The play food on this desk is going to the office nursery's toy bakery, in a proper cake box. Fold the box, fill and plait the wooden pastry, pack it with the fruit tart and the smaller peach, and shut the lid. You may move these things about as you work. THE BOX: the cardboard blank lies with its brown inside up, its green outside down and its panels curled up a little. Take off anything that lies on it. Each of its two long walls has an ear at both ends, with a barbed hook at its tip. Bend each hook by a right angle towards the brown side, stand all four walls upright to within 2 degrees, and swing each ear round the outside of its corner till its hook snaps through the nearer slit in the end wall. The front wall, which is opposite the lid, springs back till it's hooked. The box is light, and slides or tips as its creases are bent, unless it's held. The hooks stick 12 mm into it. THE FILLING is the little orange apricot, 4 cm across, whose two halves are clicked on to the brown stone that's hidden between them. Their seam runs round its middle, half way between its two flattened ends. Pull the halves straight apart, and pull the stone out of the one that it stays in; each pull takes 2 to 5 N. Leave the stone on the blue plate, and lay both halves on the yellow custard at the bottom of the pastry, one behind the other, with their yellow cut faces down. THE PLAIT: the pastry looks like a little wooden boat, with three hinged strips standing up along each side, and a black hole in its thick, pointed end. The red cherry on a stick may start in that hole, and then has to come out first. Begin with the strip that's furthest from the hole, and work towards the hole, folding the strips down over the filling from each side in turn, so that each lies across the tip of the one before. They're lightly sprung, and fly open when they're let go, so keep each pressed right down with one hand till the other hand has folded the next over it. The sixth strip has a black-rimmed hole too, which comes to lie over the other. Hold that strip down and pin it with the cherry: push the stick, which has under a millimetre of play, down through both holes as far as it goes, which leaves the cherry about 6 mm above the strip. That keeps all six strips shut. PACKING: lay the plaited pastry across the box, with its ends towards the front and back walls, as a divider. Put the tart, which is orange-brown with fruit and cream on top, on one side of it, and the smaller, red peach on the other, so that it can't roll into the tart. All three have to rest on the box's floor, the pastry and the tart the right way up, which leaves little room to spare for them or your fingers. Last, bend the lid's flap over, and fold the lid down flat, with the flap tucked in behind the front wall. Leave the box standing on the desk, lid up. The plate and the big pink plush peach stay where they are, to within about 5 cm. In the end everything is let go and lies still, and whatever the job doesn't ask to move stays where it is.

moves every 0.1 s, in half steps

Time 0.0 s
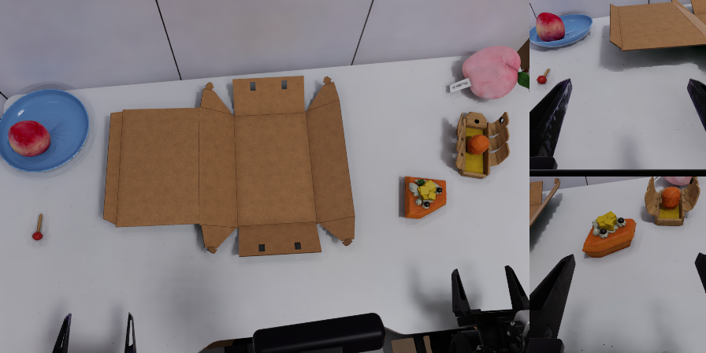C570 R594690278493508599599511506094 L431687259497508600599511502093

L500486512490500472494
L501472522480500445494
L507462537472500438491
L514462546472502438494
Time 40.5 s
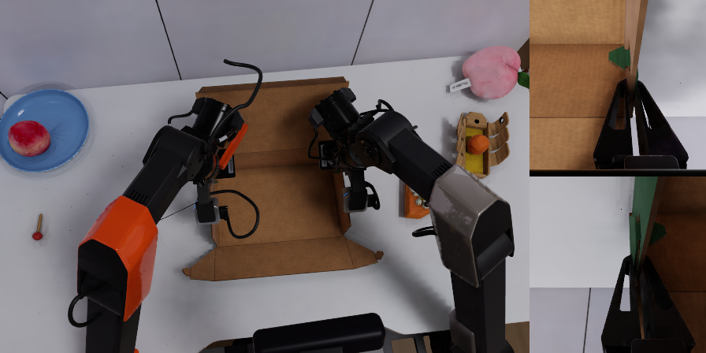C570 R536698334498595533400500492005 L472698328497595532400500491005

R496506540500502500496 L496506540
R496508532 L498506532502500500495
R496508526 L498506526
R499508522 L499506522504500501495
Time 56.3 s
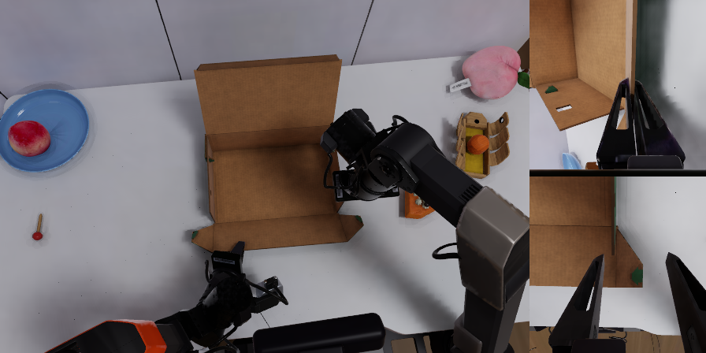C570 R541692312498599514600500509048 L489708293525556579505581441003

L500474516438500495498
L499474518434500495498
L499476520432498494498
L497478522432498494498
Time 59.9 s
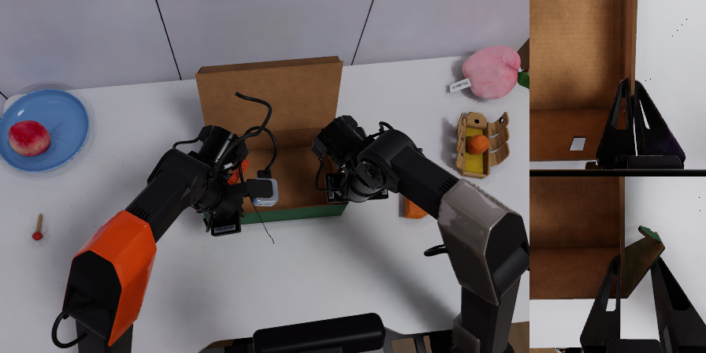C570 R540701314500599513600499507021 L489702303531595500509497400003

R489502509502498502495
R489502505502500502490
R489500505502500500492
R492500503502498500485
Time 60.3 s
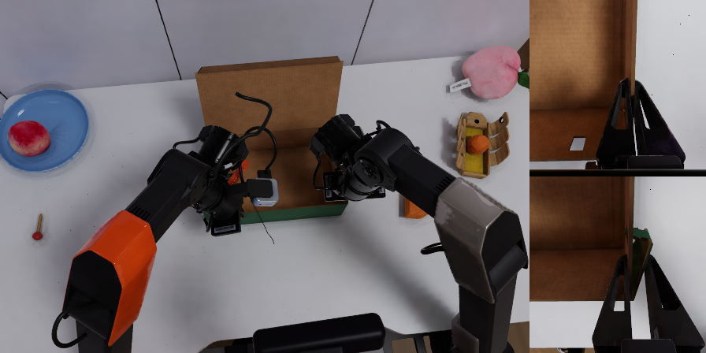C570 R538702315499599513600500507009 L489702303531595500509497400003

R494500503502498500488
R498500502502500500495
hold
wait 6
L498500500500500500518
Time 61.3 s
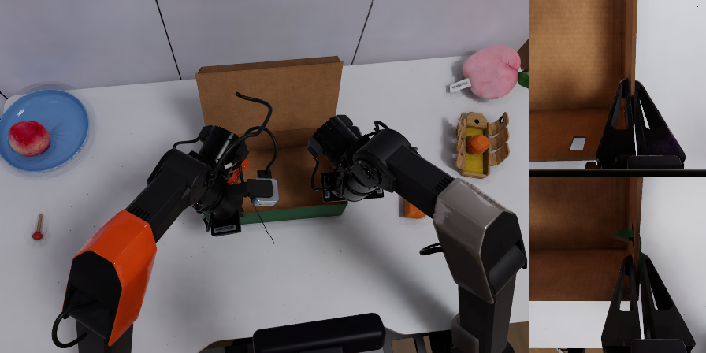C570 R538702315499599514600500507005 L489702303531595500509497400005

L498500500500500500518
L500496500502500498513
L503482506507500495500
L503482506507500495500
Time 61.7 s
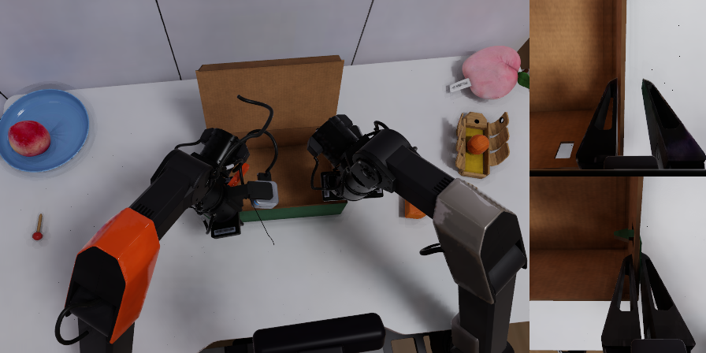C570 R538701315499599514600500507005 L488704302530595498509495401020

L503486506505500497500
L503492505
L504458503
L502422502
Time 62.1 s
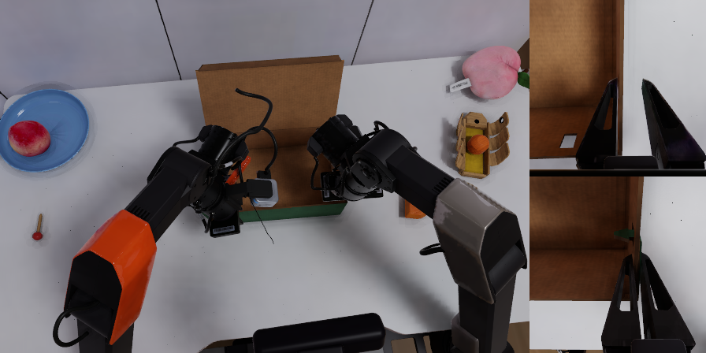C570 R538702315498599514600501507005 L488698302530595498509495401020

L503418506
L503440506
L487480508493460507506
L471506508486422516506
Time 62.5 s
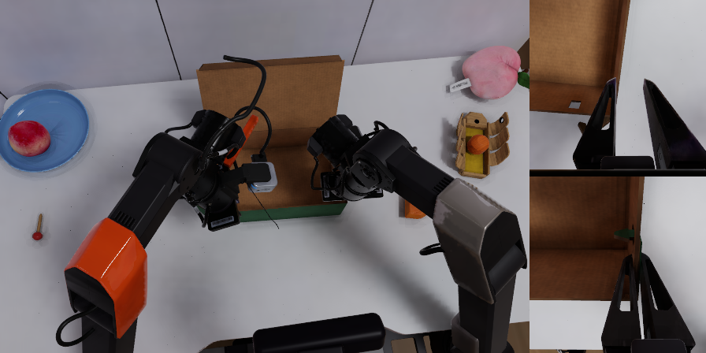C570 R538702315498599514600501507005 L486688303528596502529493404023

L461514507485408518510
L461510505488408516507
L461510507492408515510
L461512507494406513507
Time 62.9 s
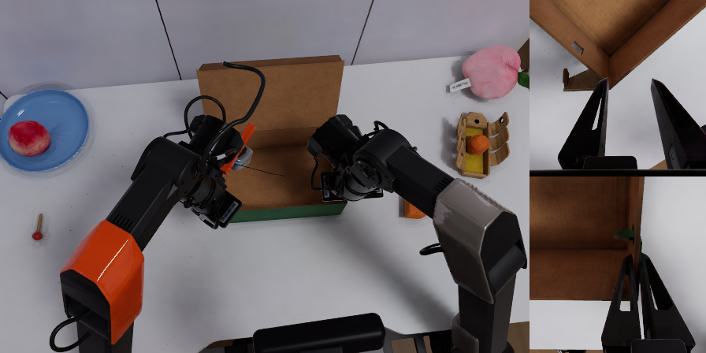C570 R538702315498599514600501507005 L479691305513599508583493445036

L461512505498406512510
L459510504503406510507
L467508503503426508507
L475508503503446506500
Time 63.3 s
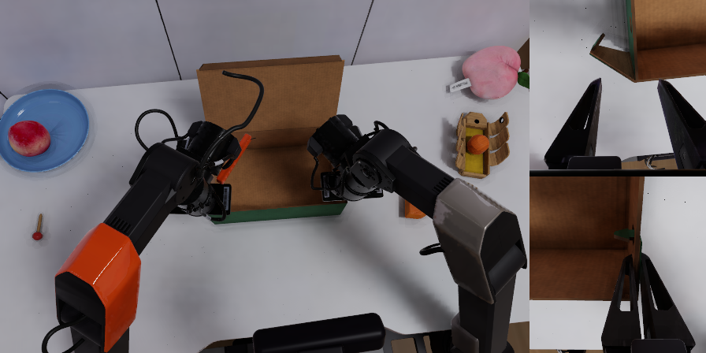C570 R538702315498599514600501507005 L472692306501599513600499501046

L488506502502472502500
L496504501500494502500
L498500502
hold
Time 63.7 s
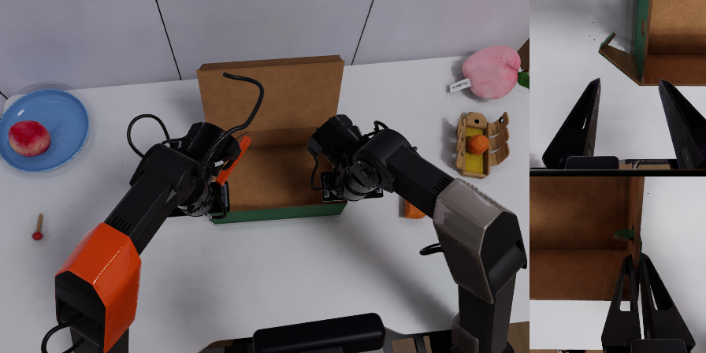C570 R538702315498599514600501507005 L471693306499599514600500509047

hold
hold
L494516503502500500507
L487530506502500500507
L488542500
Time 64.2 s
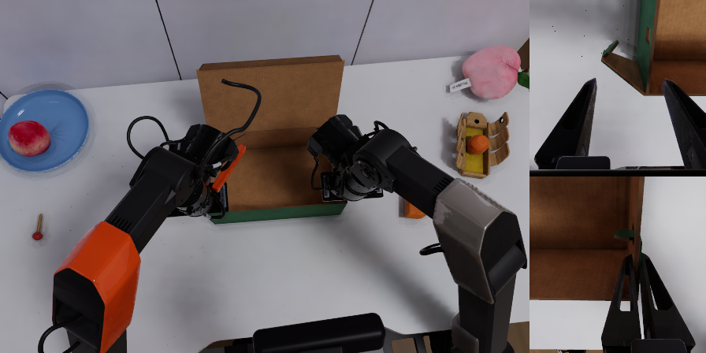C570 R538702315498599514600501507005 L470696307499599515600500509053

L492542497
L499534496
L506518501498502500482
L516504504498502500482
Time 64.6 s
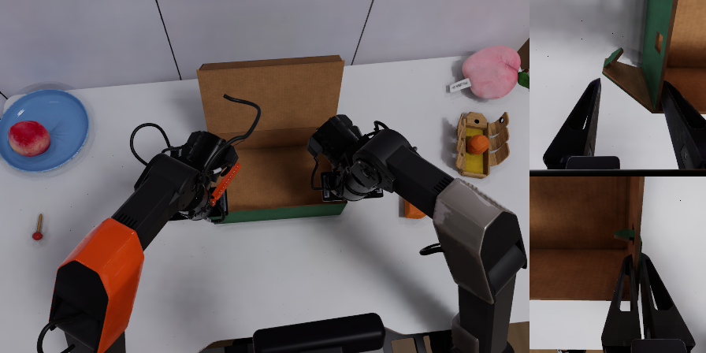C570 R538702315498599514600501507005 L470701307499599514600500509042

L514500504500502500490
L511502508500502500492
L507502509500500500492
L508502513500500500488
